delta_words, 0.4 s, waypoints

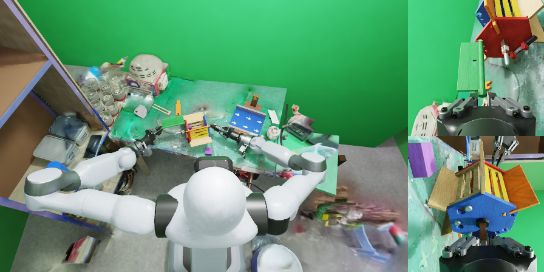R 54 1152 693, -90 0 45, 0 -100 1, 12. L -231 1098 645, 43 42 80, 15 84 -52, 17. Camera 1247, 1 88 48, 100 -1 0

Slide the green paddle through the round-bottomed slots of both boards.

R left 1 tipaway 0 close 12 L right 6 away 4 tipaway 0 close 13
